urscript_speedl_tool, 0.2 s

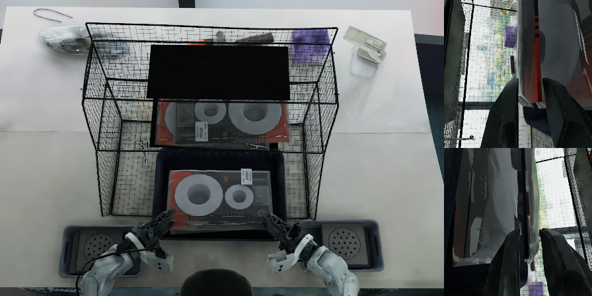R 107 1040 268, -75 15 65, 3 -97 25, 19. L -108 1039 274, 72 18 67, -2 97 -24, 20. Camera 1147, 1 92 39, 100 -1 0

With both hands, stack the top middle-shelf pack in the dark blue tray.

speedl(in_tool([0.000, 0.000, 0.000, 0.00, 0.00, 0.00]), a=5) # right
rq_move(255) # right
speedl(in_tool([0.001, -0.003, 0.001, 0.03, 0.00, 0.01]), a=5) # left
rq_move(255) # left
